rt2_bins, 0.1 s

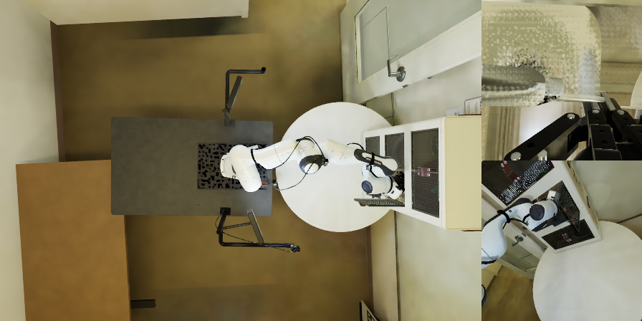R 945 -70 356, 89 5 -44, -7 100 -2, 7. Camera -9 73 2016, -1 -2 -100, 100 1 -1

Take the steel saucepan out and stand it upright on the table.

0 126 129 134 127 125 130 255
